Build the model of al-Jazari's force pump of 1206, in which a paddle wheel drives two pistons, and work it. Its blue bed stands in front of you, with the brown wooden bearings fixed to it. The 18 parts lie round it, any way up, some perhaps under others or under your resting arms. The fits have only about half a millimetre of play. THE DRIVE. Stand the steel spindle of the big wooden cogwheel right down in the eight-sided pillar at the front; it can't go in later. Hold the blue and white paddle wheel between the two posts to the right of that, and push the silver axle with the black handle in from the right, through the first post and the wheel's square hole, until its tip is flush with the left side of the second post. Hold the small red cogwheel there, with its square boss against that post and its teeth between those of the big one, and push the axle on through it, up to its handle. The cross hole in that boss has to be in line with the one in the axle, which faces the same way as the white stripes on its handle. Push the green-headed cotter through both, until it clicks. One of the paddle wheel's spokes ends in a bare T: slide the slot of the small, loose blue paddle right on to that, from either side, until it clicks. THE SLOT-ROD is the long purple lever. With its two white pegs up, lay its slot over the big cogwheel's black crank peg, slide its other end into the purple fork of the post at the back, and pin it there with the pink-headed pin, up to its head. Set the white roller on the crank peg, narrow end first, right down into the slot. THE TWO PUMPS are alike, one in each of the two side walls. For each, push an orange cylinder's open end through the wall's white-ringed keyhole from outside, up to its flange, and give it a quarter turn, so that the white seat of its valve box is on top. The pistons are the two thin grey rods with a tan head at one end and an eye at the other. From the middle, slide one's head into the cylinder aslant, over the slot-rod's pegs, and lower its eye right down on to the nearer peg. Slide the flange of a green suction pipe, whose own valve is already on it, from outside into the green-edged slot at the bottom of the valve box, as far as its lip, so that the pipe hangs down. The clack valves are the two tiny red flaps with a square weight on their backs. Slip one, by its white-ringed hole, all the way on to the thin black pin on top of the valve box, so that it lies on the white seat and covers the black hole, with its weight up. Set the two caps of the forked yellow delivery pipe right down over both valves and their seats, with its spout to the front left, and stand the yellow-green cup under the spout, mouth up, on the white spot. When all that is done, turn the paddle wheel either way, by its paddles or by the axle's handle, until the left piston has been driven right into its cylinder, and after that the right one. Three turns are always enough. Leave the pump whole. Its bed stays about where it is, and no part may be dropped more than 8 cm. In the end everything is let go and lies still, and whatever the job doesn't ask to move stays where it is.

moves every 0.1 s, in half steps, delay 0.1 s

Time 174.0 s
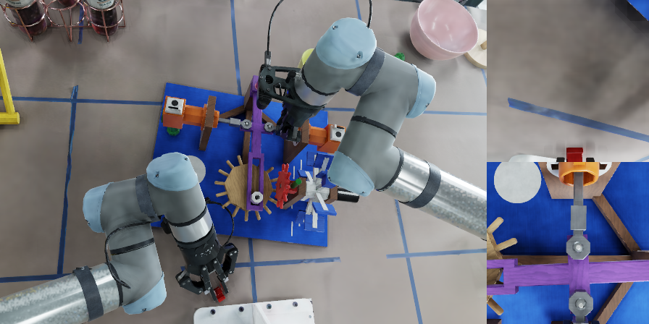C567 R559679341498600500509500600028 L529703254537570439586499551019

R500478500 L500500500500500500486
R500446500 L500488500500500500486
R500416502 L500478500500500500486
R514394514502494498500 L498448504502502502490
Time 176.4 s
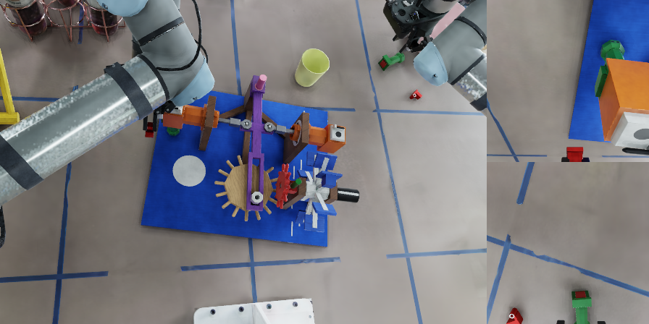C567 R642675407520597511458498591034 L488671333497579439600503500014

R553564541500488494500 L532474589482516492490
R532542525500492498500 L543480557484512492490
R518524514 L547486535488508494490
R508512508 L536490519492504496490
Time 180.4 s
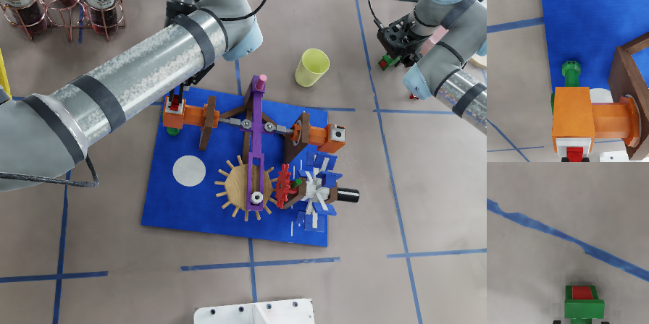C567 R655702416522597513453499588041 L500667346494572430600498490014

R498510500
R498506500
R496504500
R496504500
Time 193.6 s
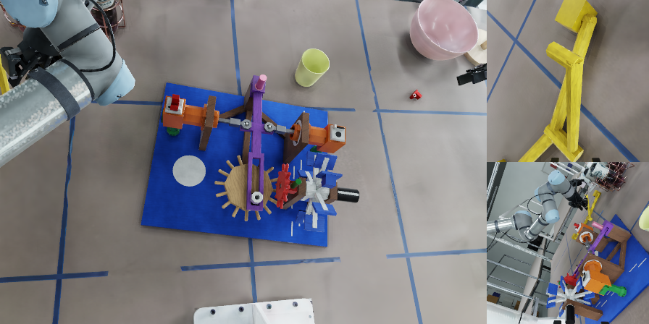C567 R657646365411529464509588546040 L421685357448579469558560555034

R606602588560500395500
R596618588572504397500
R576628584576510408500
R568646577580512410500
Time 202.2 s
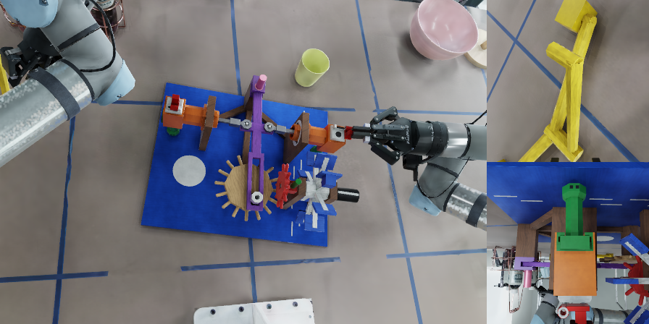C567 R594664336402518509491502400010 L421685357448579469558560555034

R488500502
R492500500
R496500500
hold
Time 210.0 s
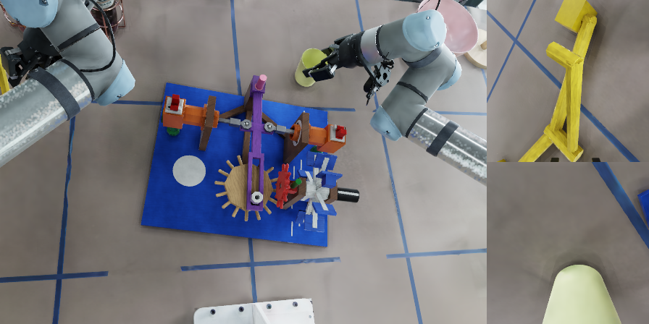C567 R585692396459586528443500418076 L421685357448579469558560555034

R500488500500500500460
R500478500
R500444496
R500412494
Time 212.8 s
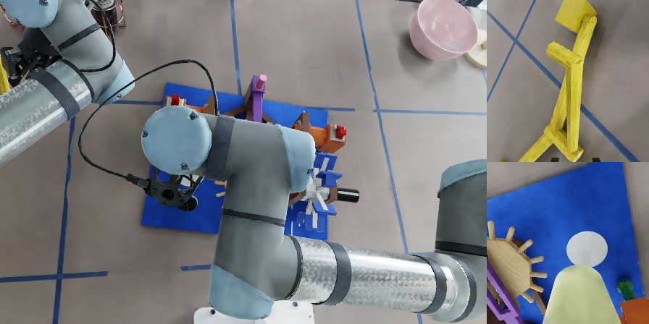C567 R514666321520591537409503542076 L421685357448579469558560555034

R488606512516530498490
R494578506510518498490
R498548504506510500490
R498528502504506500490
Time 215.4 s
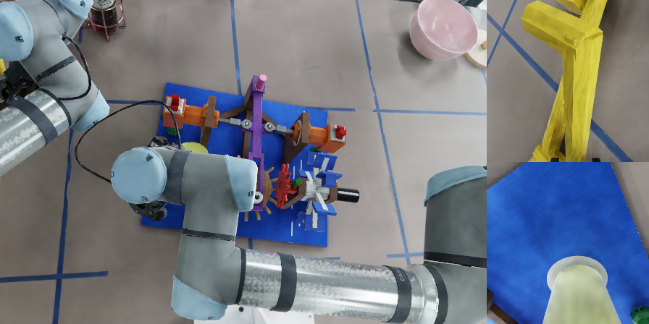C567 R511689323528587541418499557076 L410700351448579469558560555034

hold
hold
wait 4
R502502500500500498514 L500498500500500502466
R502502500500500498512 L500498500500500502466
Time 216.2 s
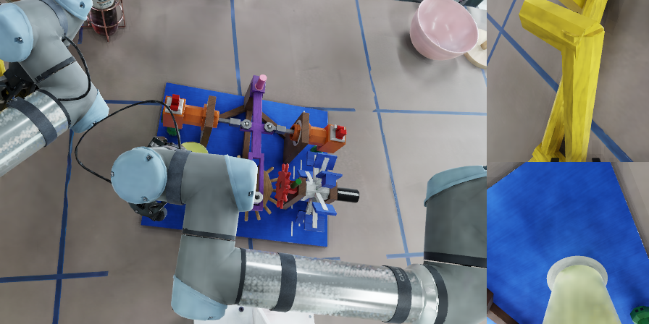C567 R511689323528587541418499557076 L410701351448579469558560555034

R502502500500500498512 L500498500500500502466
R502502500500500498512
R498490494500500500509 L502498502502500500477
R492476490 L502498502502500500484
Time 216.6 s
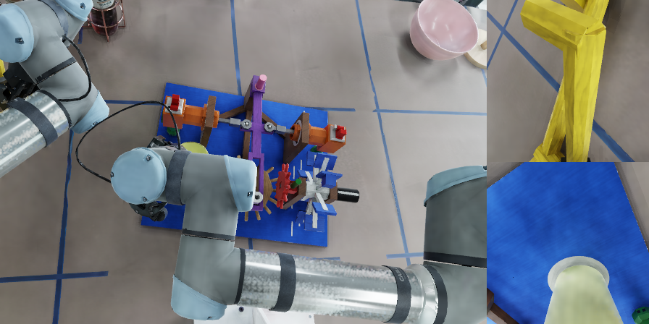C567 R512690323529586541418500557088 L410701351447579469558560555016

R484456480 L504498502502500498484
R477438474 L504498502500500498484
R476434486502498502500
R478434500504496504500
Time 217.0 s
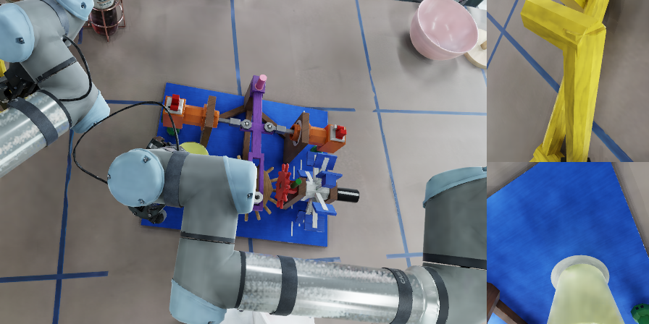C567 R511686321529586541418500557087 L410700351447579469558560555016

R481424540512490510500 L498488500
R484412576518486514500 L496476500
R498394616528480515500 L496440498
R511382644536476515500 L498406496
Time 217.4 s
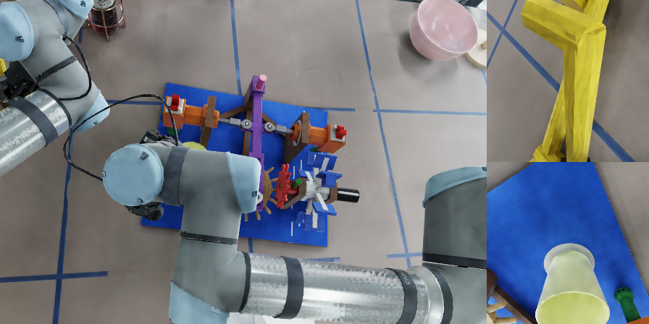C567 R509678324525585545416496554087 L411699351448579469558560555016

R541384659544472505500 L504364484
R569392667550472493500 L513330474
R601400670556472479500 L523318464
R623406669561472467500 L531318457
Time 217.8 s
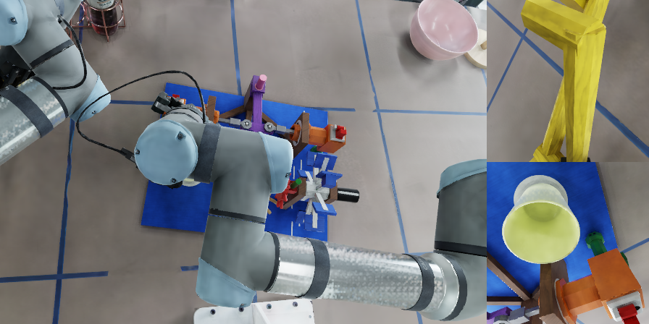C567 R513665342517577561411486543087 L412685350448580469558560555016

R639402661565474457500 L543324453518504502490
R647396653565476451500 L553330453534506505490
R653384639567478445500 L571326451560506501490
R657372629569480441500 L587322452582506498490
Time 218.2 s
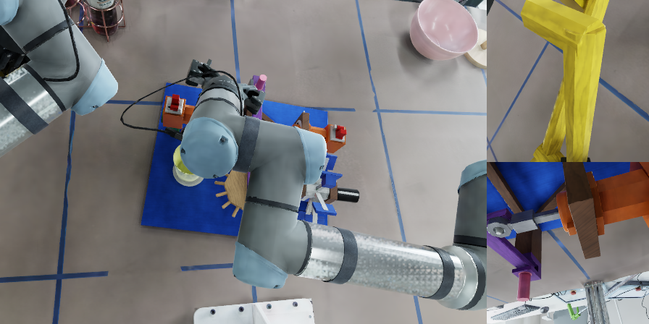C567 R531653364520552583404493528087 L418661344447581477559555559016

R658358611569484437500 L609322452602500482490
R658348597569488435500 L623320454615494468490
R657336575571492431500 L639324459623484446490
R657328559571494429500 L653326461625478429490
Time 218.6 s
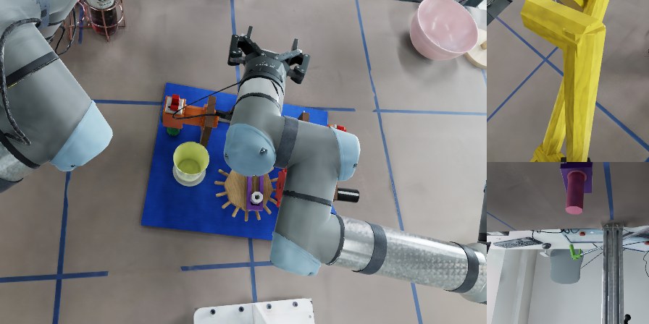C567 R548639376523524594403509522087 L429642340451587509561527574016

R655320535572500425500 L665332465618468404490
R656318517574504421500 L677336470612462386490
R654316491574508415500 L687346474597456368490
R651318469574512411500 L694354478585454356490
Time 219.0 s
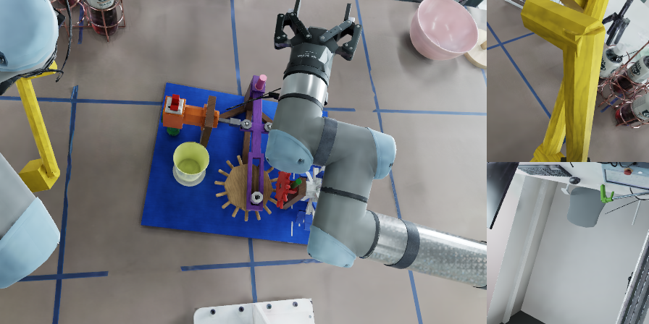C567 R569616382523483596410534528087 L451621336483582554547458578016

R641330447572518409500 L702368482567452349490
R633342429572522411500 L706380486553454347490
R622384418564526409500 L698402490537460361490
R614424414556530407500 L688420494524466376490
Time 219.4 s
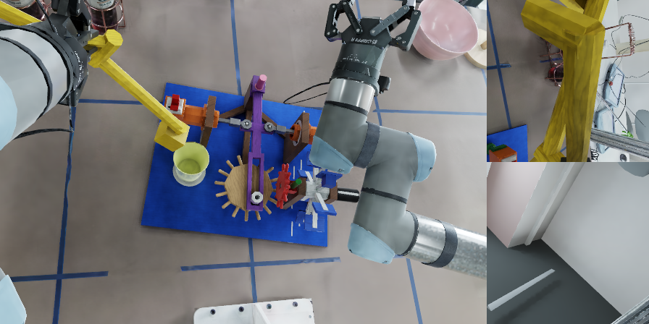C567 R584599377517452586427553544087 L473607334513566574502425566016

R602486406550538387500 L682446500514476412490
R596536402545546369500 L682462504507484442490
R582582392547552351500 L694488510503492466490
R572614381551556339500 L704508514500496484490
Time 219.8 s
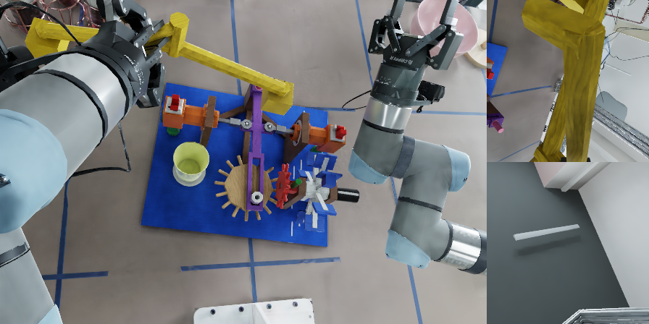C567 R598596365497428570471567568087 L498599334529550582462428558016

R565640371555552337500 L706544518500498492490
R561656367559548335500 L706572522
R547668363565538341500 L682608522
R535676359569530347500 L660634521
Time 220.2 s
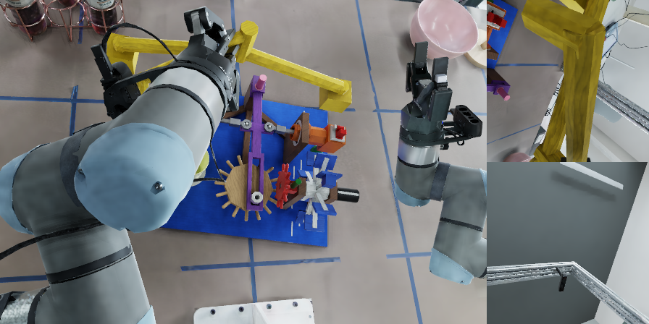C567 R605611352465427559524554581087 L520604336530549582459429558016

R509682358573518357500 L622640516
R485684360577508366500 L588640512
R473688359577498376500 L556616507
R467690361576490386500 L532592505
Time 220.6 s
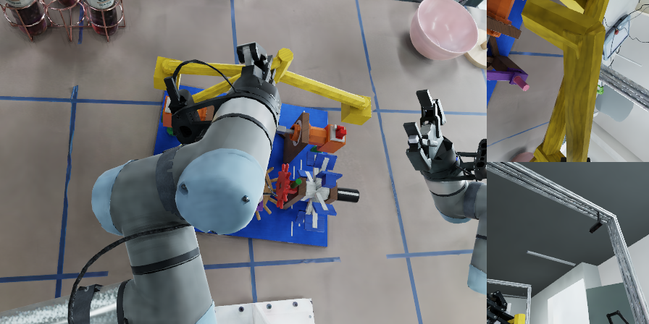C567 R607635333425449543552496586087 L536622339530549582459429558016

R475688363572482395500 L518560502
R485684366568476405500 L508536502
R499668376560474417500 L504520500
R508652386553472429500 L502510500
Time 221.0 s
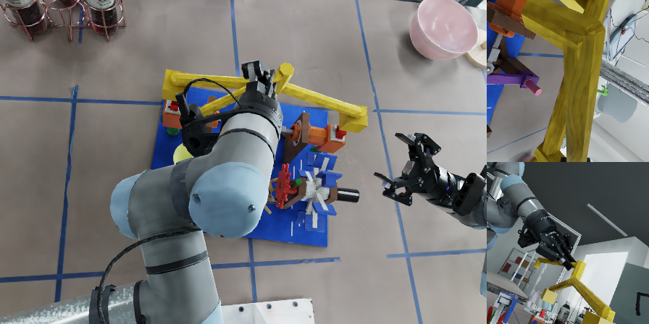C567 R604658317406476525534451581087 L538628339530549582459429558016

R514620406541474445500 L502506500
R516592424533478459500 L500506500
R513564446523484470500 L500504500
R511544460516488480500
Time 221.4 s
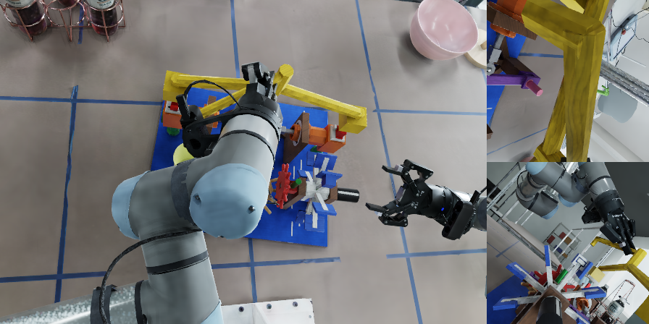C567 R605671307401494514514434574087 L539629339530549582459429558016

R506526476510492488500
R502514486506496494500
R500506492
R498502496
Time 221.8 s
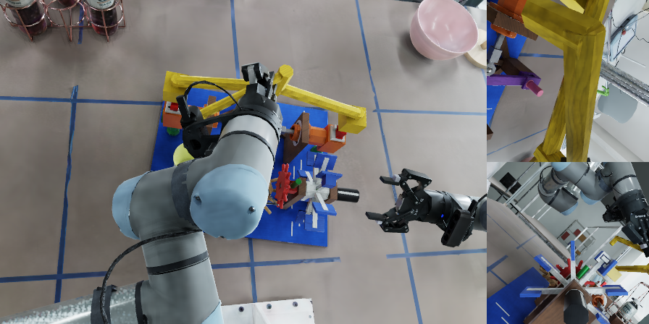C567 R606675303400500510507430571087 L539629339530549582459429557016

hold
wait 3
L500510500
L500520500
L500530500
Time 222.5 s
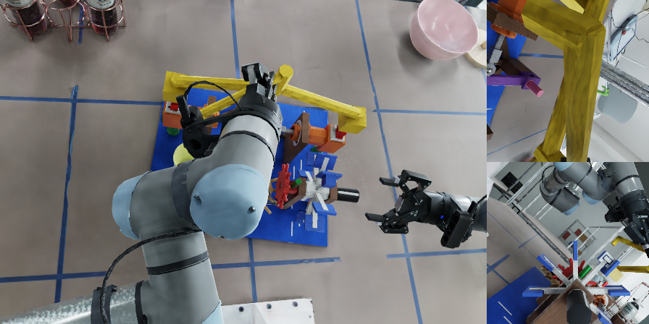C567 R606676303400500509507429570087 L539629339530549582459429557016

L500540500
L500542500
L500542500
L500540500
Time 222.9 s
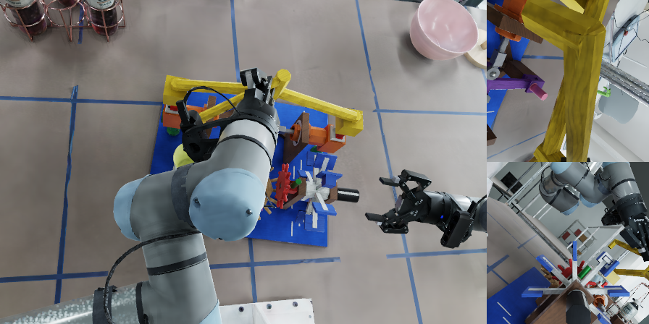C567 R606675303400500509507429570087 L539634339530549582459429557016

L500540500
L500536500
L500534500
L500530500
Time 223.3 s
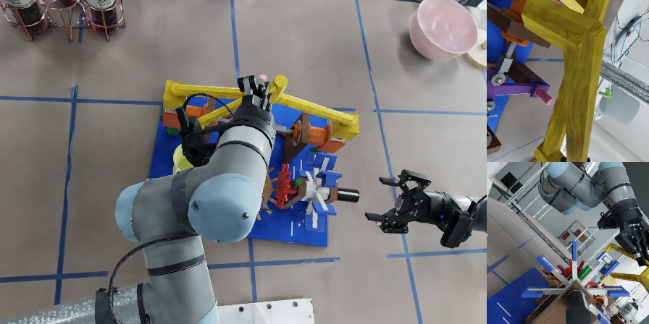C567 R606675303400500509507429570087 L539638339530549582459429557016

L500524500
L500522500
L500518500
L500518500
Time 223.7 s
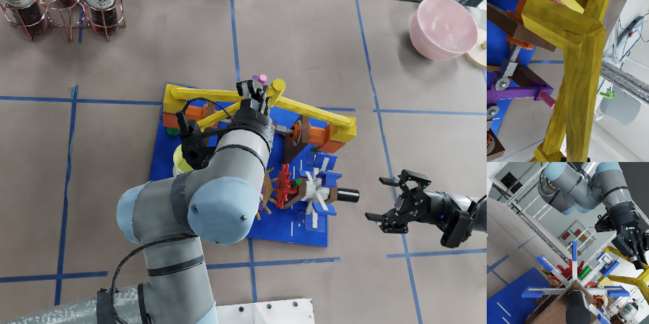C567 R606675303400500509507429570087 L539641339530549582459429557016

L498516500
L498514500
L498510500
L498508500
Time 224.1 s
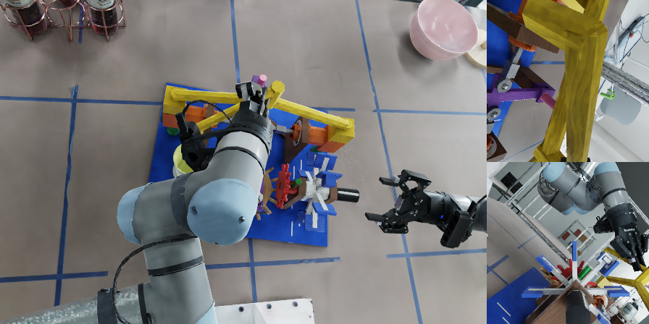C567 R606675303400500509507429570087 L539642339530549582459429557016

L500506500
L500506500
L500506500
L500506498
L500506498
L500506498
L500506498
L500506500
L500506500
L500506500
R488500502500500500460 L498506500498502500519
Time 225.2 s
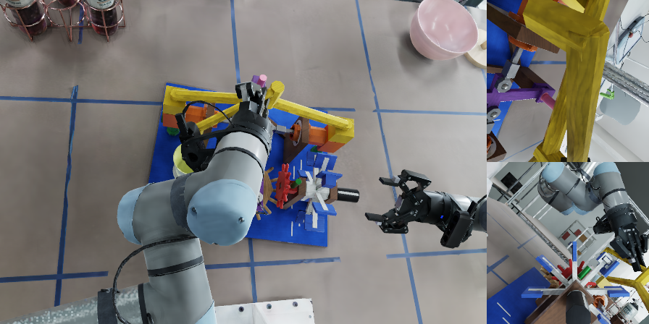C567 R606675303400500509507429570087 L539642339530548582458429557016

R474500503500500500460 L498506498498502500519
R452500505500500500460 L498506498498502500519
R436500507 L498506498498500502519
R428500507500500500473 L494498490500500502516
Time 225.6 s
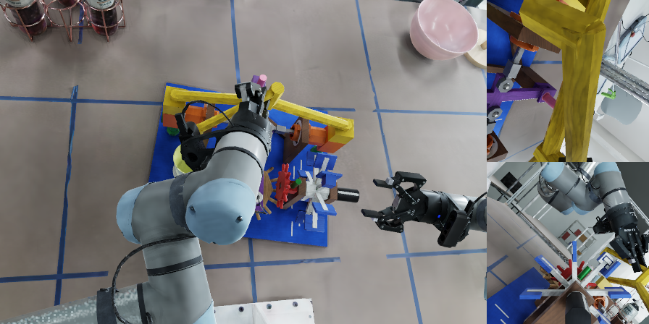C567 R604675303400500509507429570065 L539643339531549581459430558027

R424500504498500500488 L492490482
R432500505 L485474458
R440500503 L479462438
R458500501 L460444407
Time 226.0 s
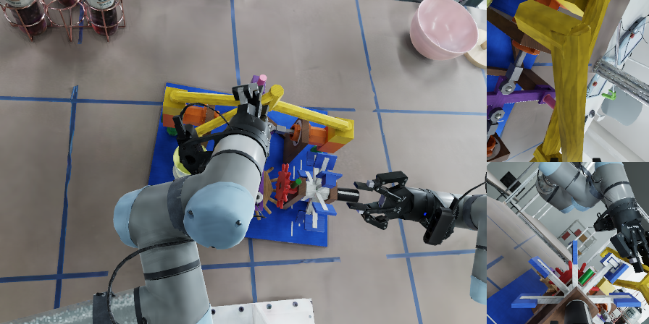C567 R594675304400500509507429570046 L537641336531549581459429558035

R472500501 L444428385
R484500500 L414424380
R492502500 L390424386
R496502500 L364444423
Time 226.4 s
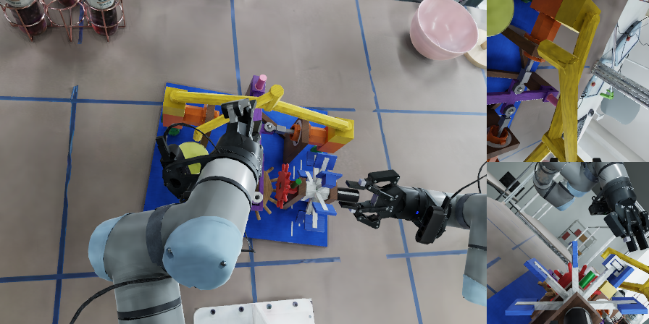C567 R591675304400500509507430571046 L531635324531549581459429558035

L343462459
L330490507
L323510544
L319526572
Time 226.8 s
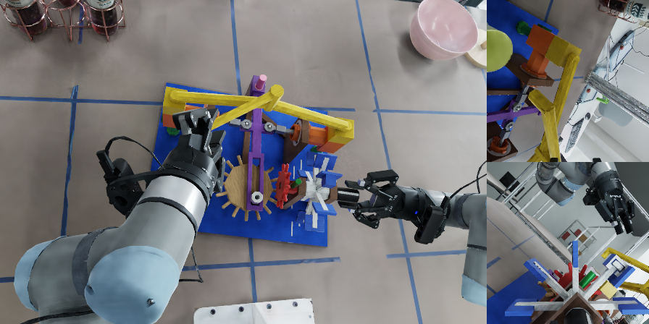C567 R591675304400500509507430571046 L513630318530549581459429558035

L316536588
L310540590
L304538586
L298532574
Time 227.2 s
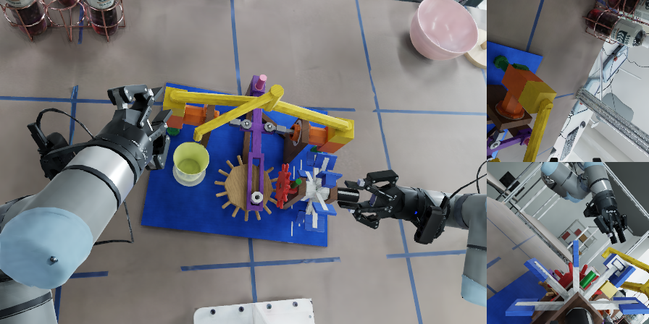C567 R591676304400500509507430571046 L492634328531549581459429558035

L293524562
L303516548
L315510534
L346506523
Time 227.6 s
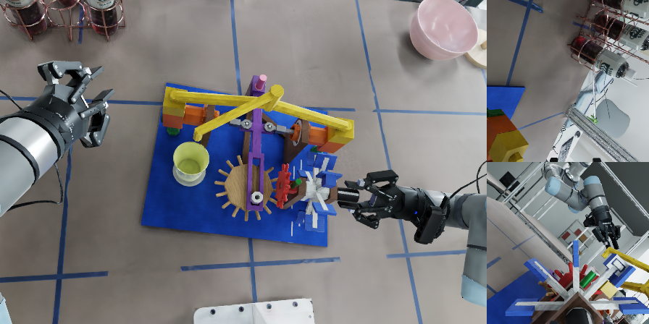C567 R591676304400500509507430571046 L468637336531549581459429558035

L372502515
L406500510
L434500507
L458500505
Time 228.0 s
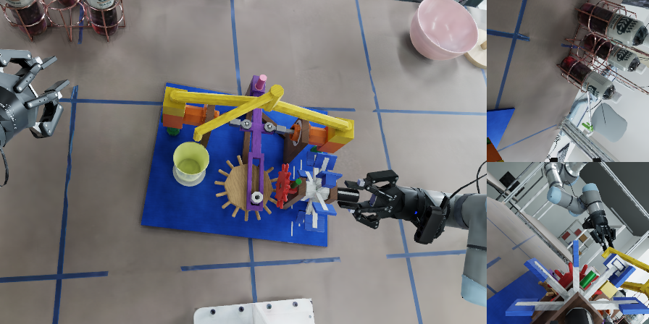C567 R591676304400500509507430571046 L451638338531549581459429558035

L476500504
L486500502
L492500500
L496500500
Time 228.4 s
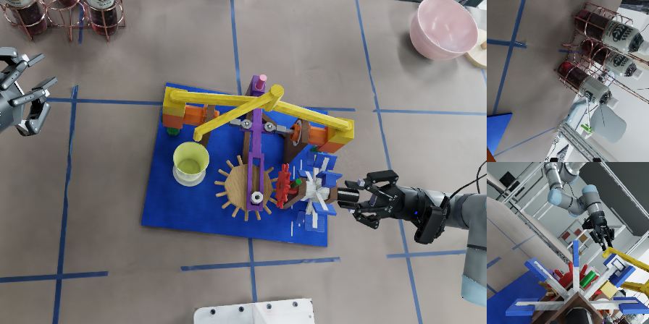C567 R591676304400500509507430571046 L448638339531549581459429558035

hold
hold
hold
hold
R500500500502500500460
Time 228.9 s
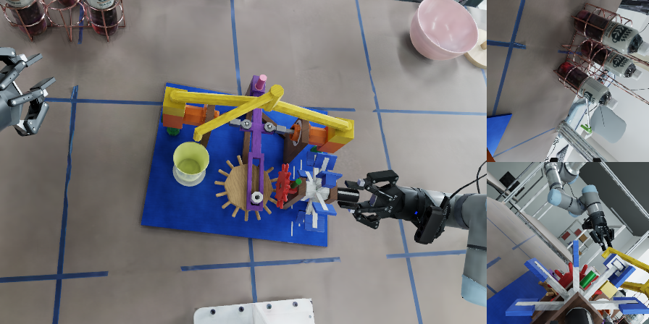C567 R591676304400500509507430571046 L447638338531549582459429558035

R500500500502500500460
R500500500500500500460
hold
R500500500500500500469
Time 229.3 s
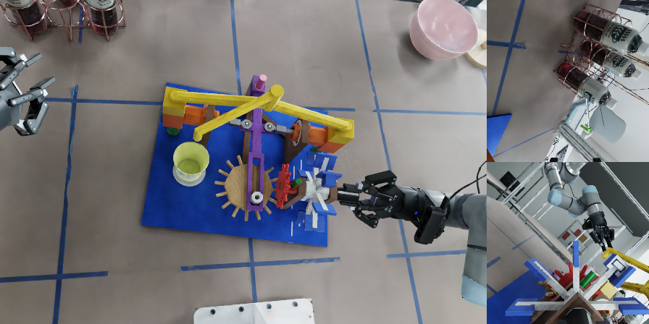C567 R591675304400500509507429570029 L447638339531549582459429558035

R500500500500500500471
R500500500500500500471
R500500500500500500471
R500500500498500500490
R500500500496500500490
R500500500478500502490
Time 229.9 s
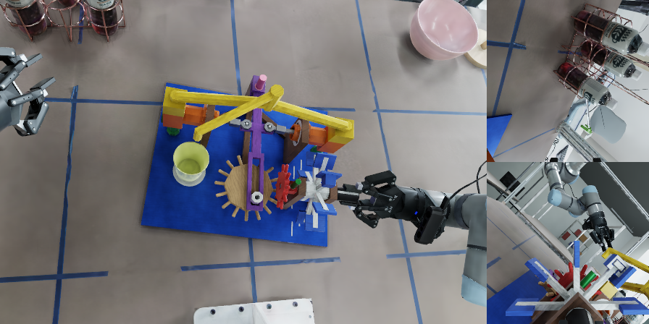C567 R591675304400500509507430571029 L447638339531549582459429558035

R500500500460500503490
R500500500422500506490
R500500500392500510490
R500500500364498511490
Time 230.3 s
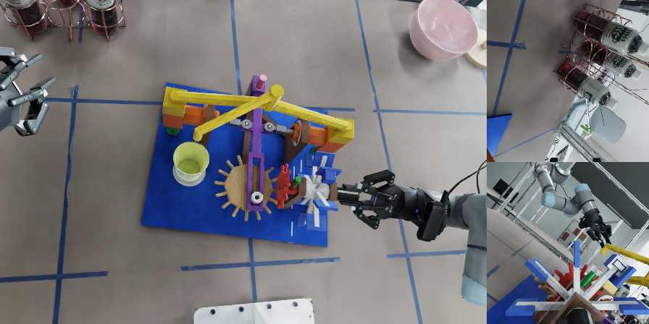C567 R591675304400500509507442581029 L447638339531549582459429558035

R500500500348500513490
R500500500338500515490
R500500500334500515490
R500500500332500515490
